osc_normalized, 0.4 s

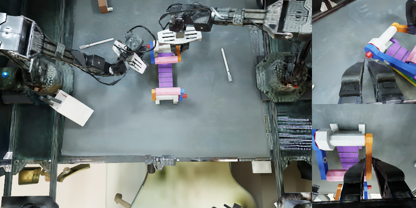R 90 -54 90, -13 -2 -99, 9 -100 0, 11. L 117 79 68, 62 -54 -57, -67 -74 -2, 0. Camera -291 28 1039, 18 1 -98, -1 -100 -1

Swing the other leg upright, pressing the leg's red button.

[0.057, 0.008, 0.053, -0.020, 0.449, 0.006, 1.00, -0.007, 0.158, 0.000, 0.000, 0.000, 0.000, 1.00]
